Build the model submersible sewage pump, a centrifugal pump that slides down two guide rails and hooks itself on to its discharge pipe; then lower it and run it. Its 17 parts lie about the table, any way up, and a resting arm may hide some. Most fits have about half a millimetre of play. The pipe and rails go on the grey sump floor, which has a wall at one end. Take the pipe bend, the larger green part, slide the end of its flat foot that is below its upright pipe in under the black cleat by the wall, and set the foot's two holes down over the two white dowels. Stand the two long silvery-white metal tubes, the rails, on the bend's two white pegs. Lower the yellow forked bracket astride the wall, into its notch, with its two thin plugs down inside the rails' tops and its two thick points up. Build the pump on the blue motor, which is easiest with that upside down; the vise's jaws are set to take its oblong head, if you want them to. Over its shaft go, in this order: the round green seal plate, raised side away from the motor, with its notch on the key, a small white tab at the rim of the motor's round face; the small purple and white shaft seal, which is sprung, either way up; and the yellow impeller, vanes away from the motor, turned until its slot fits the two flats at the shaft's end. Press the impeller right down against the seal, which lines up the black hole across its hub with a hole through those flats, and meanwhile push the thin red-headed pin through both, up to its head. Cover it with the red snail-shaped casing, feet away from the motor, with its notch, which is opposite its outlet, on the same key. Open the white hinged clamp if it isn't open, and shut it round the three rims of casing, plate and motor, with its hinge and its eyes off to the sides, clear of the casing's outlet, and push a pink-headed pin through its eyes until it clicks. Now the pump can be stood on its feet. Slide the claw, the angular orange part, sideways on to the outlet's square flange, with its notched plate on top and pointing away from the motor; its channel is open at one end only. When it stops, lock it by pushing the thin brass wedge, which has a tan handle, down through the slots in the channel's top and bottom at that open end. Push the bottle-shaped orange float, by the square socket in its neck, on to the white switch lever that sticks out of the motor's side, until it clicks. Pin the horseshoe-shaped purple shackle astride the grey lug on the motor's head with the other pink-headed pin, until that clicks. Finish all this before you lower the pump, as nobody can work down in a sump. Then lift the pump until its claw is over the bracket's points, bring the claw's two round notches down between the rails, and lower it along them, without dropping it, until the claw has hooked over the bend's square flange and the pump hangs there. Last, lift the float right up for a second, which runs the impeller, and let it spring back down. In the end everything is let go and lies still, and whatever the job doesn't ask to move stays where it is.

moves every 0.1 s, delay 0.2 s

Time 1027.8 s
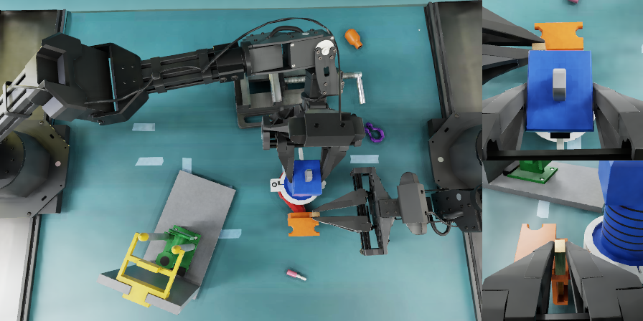C577 R530650259402518495495500600008 L524639272500570429400499500046

R500503500 L496507497
R501503499 L497507497
R501502500 L497507497
R501502499 L497507497
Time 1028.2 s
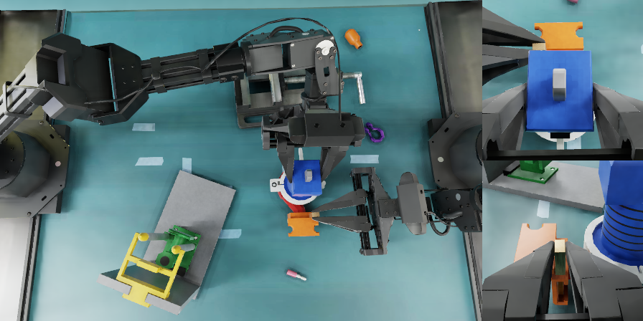C577 R530650259402518495495500600008 L524639272499570429400499500046

L497507497
L497507497
L497507497
L497507497
L497507497
R501500500500500500517 L497507497
R501500500500500500517 L497507497
R501499500500500500513 L497507497
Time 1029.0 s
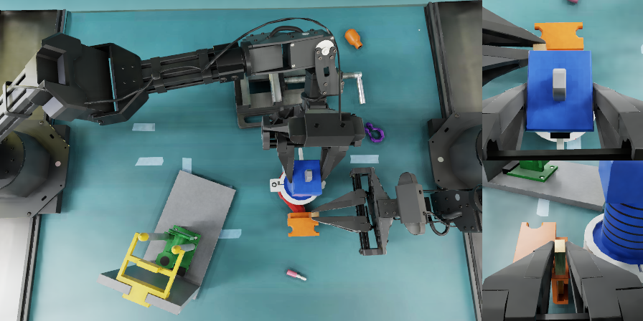C577 R530651259402519495495500600009 L524639272499570429400499500046

L497507497
R500498501 L497507497
L497507497
R500498500 L497507497
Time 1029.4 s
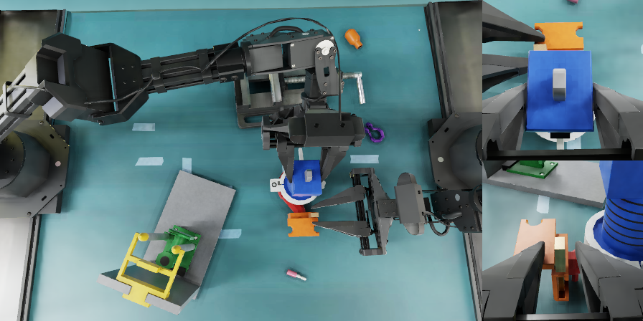C577 R530651259402520495495500600023 L524639272499570429400499500046

L497507497
L497507497
L497507497
L497507497
L497507497
L497507497
L497507497
L497507497
L497507497
L497507497
L497507497
L497507497
L497507497
R507498500 L497507497
R515497501 L497507497
R525492501 L497507497
R532489502 L497507497
R527489514506500496500 L497507497
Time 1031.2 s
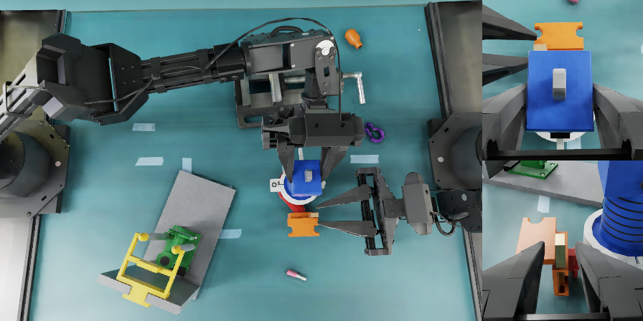C577 R533650259402519495495500600023 L524639272499570429400499500046

R520492526511500492500 L497507497
R513498538516502489505 L497507497
R510502543518502488505 L497507497
R508504543519502488506 L497507497
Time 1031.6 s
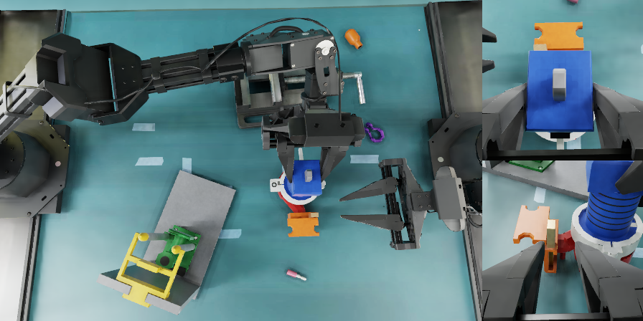C577 R542646263403524495493491599024 L524639272499570429400499500046

R507505542519502488500 L497507497
R508505540520501487500 L497507497
R507505539520501487500 L497507497
R506505537519501487505 L497507497
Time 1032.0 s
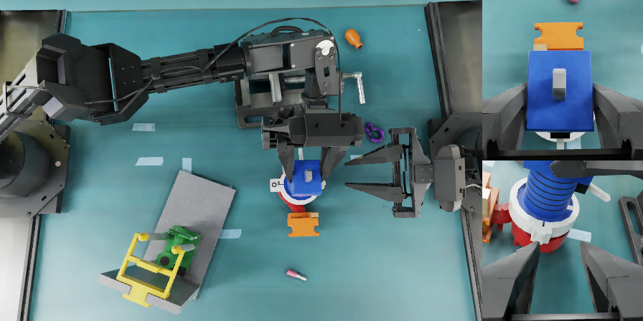C577 R544645278407537505492468594031 L524639272499570429400499500046

R506505536519500487505 L497507497
R505504534518499487505 L497507497
R503503534518499487500 L497507497
R501501533517498486500 L497507497
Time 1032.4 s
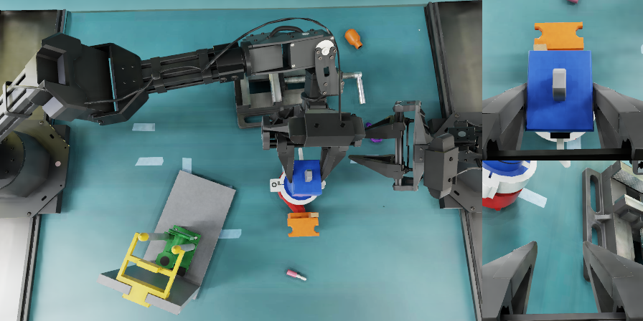C577 R548647291413547515485446583036 L524639272499570429400499500046

R500500533516498486500 L497507497
R500499533515497485500 L497507497
R500499532515496484500 L497507497
R500499531514494484506 L497507497
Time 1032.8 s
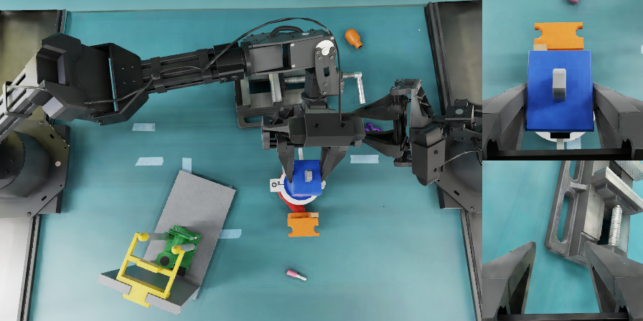C577 R550648302421557523472433568037 L524639272499570429400499500046

R500499531512494484506 L497507497
R500499531511493483505 L497507497
R501500531510492482500 L497507497
R501500531509490481500 L497507497
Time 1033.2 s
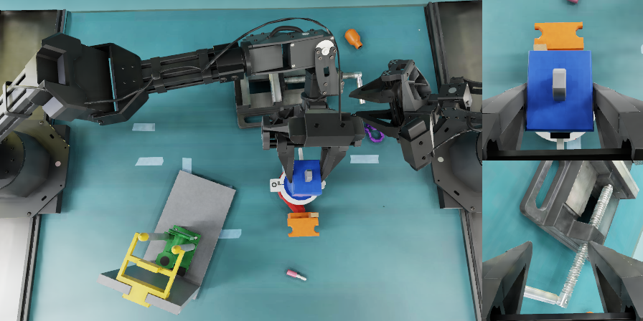C577 R551648311430565528456429554043 L524639272499570429400499500046

R501500530507490482500 L497507497
R500500529503492484500 L497507497
R500500528502492484500 L497507497
R500499528502490483505 L497507497
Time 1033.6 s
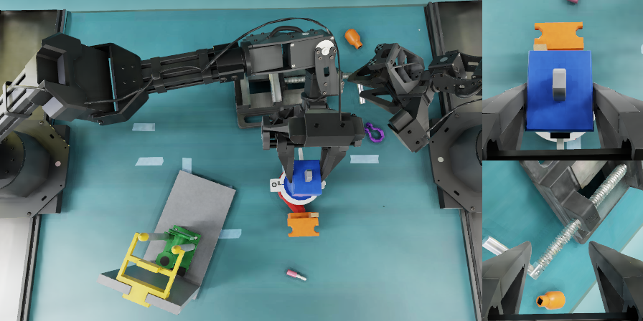C577 R553648320443576531432435534044 L524639272499570429400499500046

R501499528503488483505 L497507497
R502499528503487483500 L497507497
R502500528502487483500 L497507497
R502500528501486483500 L497507497
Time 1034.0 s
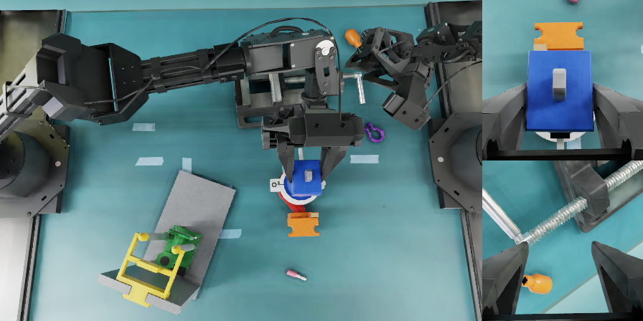C577 R554649328455585527416449522049 L524639272499570429400499500046

R502500528500486483500 L497507497
R503500527500485484500 L497507497
R503500527499485484500 L497507497
R503500527499485485500 L497507497
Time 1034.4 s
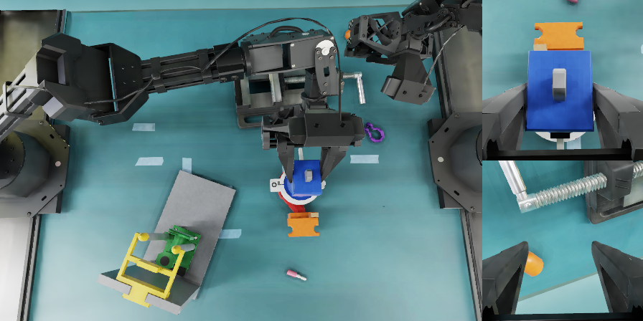C577 R555649338471593522405470501049 L524639272499570429400499500046

R503500527498485485500 L497507497
R503499527497484485500 L497507497
R504500527497484485500 L497507497
R505501526496484485500 L497507497
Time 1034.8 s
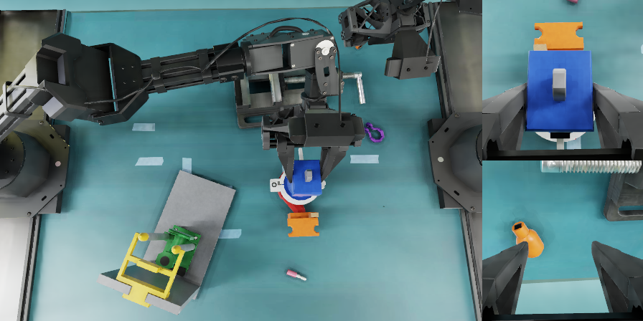C577 R557649345485597516403488480049 L524639272499570429400499500046

R505501526495484485500 L497507497
R504501525495485486500 L497507497
R504502523495487488500 L497507497
R504501518496490491500 L497507497
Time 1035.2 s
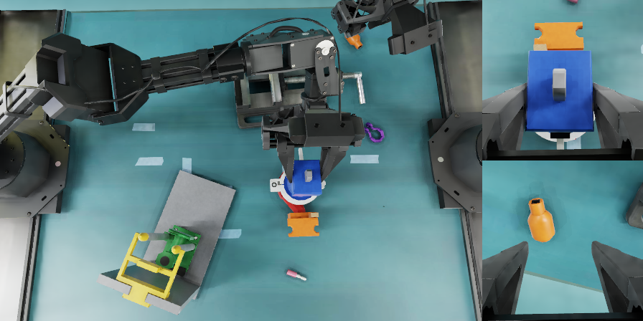C577 R558650353500600510408504460049 L524639272499570429400499500046

R503503514497495495500 L497507497
R502505510499499497500 L497507497
R502506509 L497507497
R502506508 L497507497
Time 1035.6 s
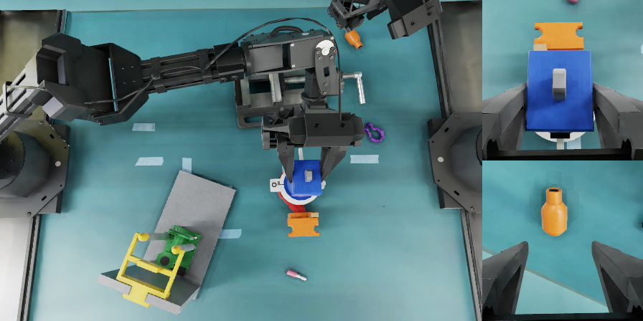C577 R559651357508600506414510449049 L524639272499570429400499500046

R501506508 L497507497
R502507508 L497507497
R503504506 L497507497
R503502505 L497507497
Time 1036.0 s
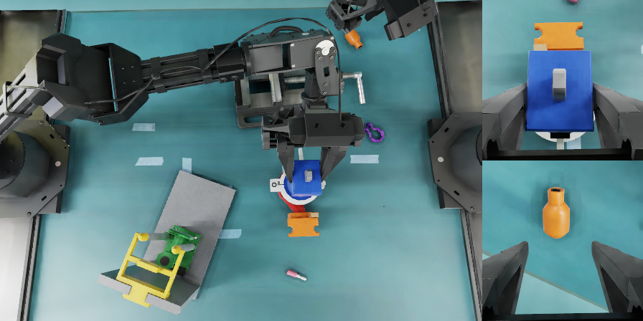C577 R559654358509599506414511449049 L524639272499570429400499500046

R503500505 L497507497
R503500504 L497507497
R503500504 L497507497
R503500504 L497507497
R502500503 L497507497
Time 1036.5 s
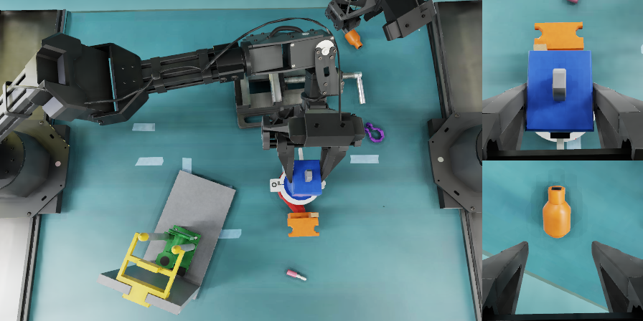C577 R559655359509599506414510450049 L524639272499570429400499500046

R500499503 L497507497
R499498502 L497507497
L497507497
L497507497
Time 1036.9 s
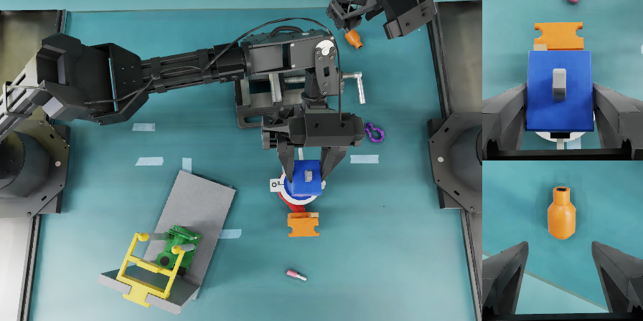C577 R560655360509599505414511450049 L524639272499570429400499500046

L497507497
L497507497
R500507500507499498492 L497507497
R500514499513498496492 L497507497
R500519496516497495493 L497507497
R499518493514496495500 L497507497
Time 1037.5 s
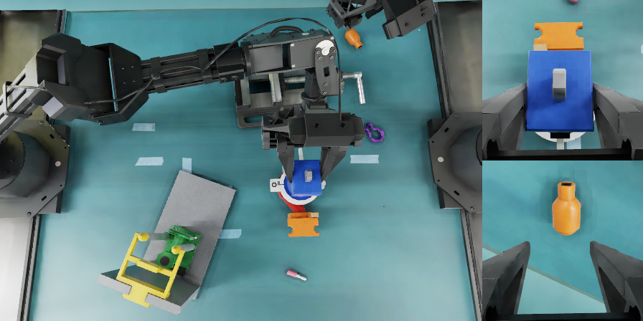C577 R560656361511599510414515451044 L524639272499570429400499500046

R500513495510497496500 L497507497
R501511496505498498500 L497507497
R502512497 L497507497
R502512497 L497507497
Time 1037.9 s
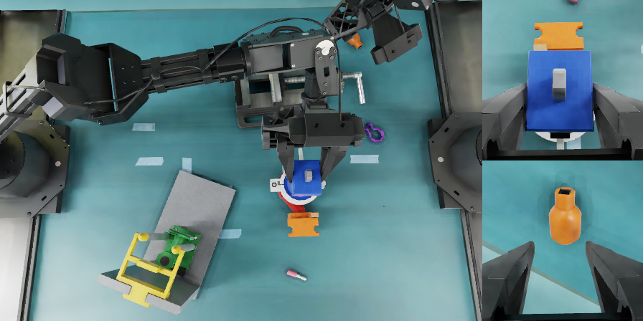C577 R560661361515595526416526453039 L524639272499570429400499500046

R502512496 L497507497
R503512496 L497507497
R503512496 L497507497
R503510497 L497507497
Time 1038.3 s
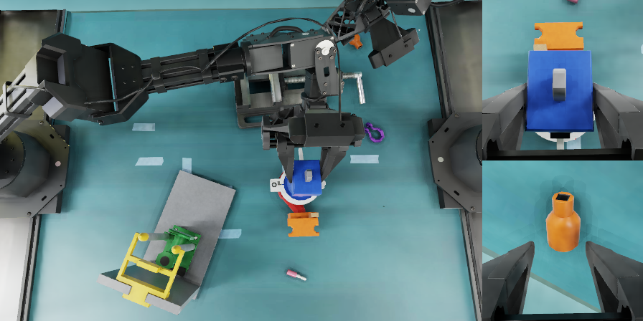C577 R559663361514595527416526452039 L524639272499570429400499500046

R503508496 L497507497
R502505496 L497507497
R503504495 L497507497
R503503495 L497507497
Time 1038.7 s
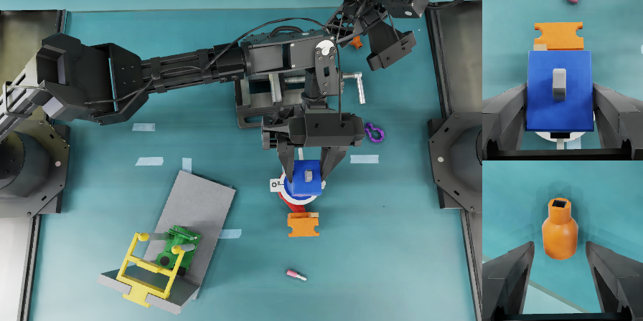C577 R559665362514595527416527452039 L524639272499570429400499500046

R503503495 L497507497
R502502497 L497507497
L497507497
L497507497
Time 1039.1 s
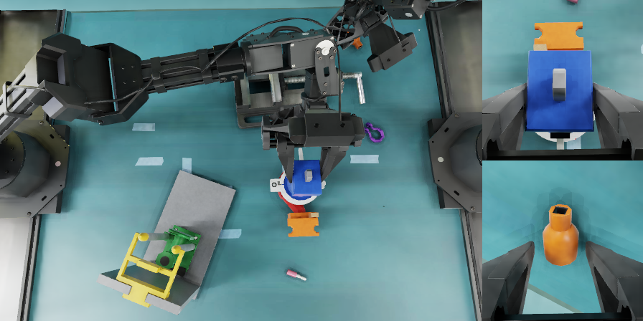C577 R560666361515595527416527452039 L524639272499570429400499500046

L497507497
L497507497
L497507497
L497507497
L497507497
R499500500500500500474 L497507497
R499500500500500500474 L497507497
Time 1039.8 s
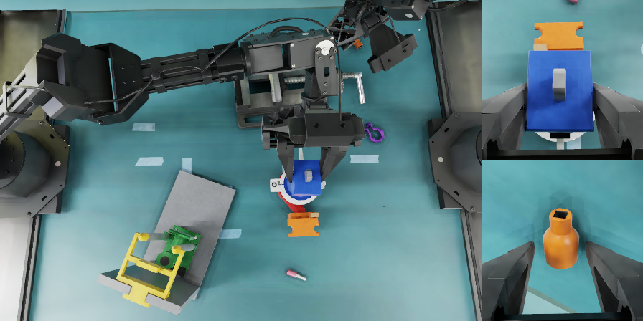C577 R560666361515595527416527452039 L524639272499570429400499500046

R499500500500500500485 L497507497
R499500500500500500489 L497507497
R499499500500500500489 L497507497
R499500500500500500489 L497507497
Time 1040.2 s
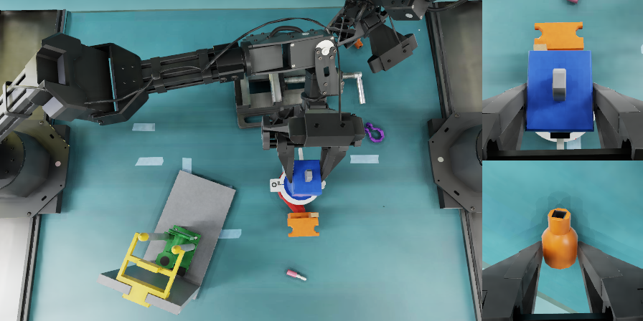C577 R561666361515595527416527452025 L524639272499570429400499500046

L497507497
L497507497
L497507497
L497507497
L497507497
L497507497
L497507497
L497507497
L497507497
L497507497
L497507497
L497507497
L497507497
L499503499500501501490
L500500500500500500490
L500501500500500500514
L500501500500500500514
L500501500500500500511
hold
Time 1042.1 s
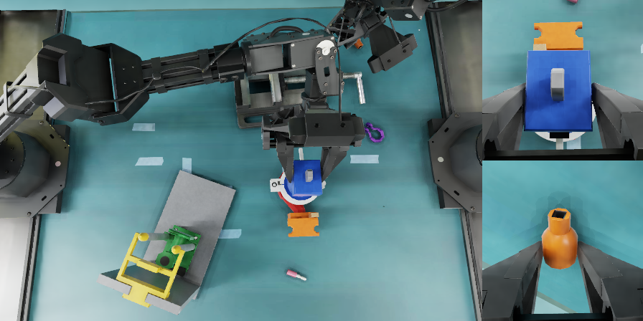C577 R561666360516595527416527452025 L524639272499571429400499500052

hold
hold
hold
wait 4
R501487498501501502490 L498497501
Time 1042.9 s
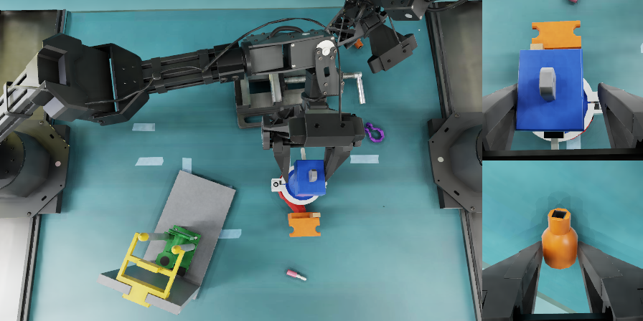C577 R561666360516595527417527452025 L524639272499571429400499500058

R503474496502502504490 L498489501
R507470491505505510490 L498480502
R511472486507507515490 L498472503
R514478484508508518490 L499465506500498498500
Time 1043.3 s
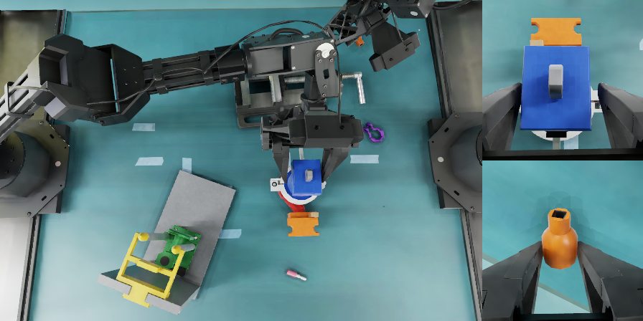C577 R560664360514595527415526453025 L524641273498571430400498500058

R516481483509509519490 L501460510501496497500
R518484482508510520490 L502463509502489498500
R517486481507509520490 L502466508504483499500
R515487479506508520490 L501472506505479501505
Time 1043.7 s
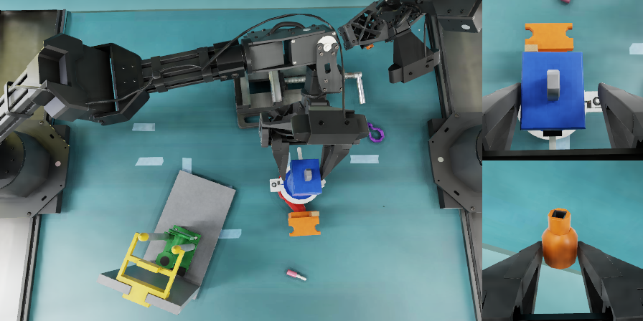C577 R563655353495593536408510463025 L522636273497571430400494498059

R511489477506508521490 L501478504506478502505
R506491475505506521490 L500480503506478502507
R502492473504504521490 L500480500506478502500
R497495471503502522490 L500479497506479501506
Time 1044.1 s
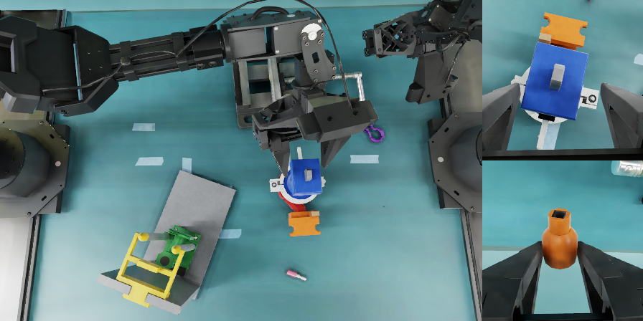C577 R567651347478587544405491471025 L523632275508576435404490476063

R492497469501501522490 L499480496506480501500
R489499469499499522490 L499481496506480501505
R487499468497499522490 L500481497505479502500
R485500469494499522490 L500481498505479502505
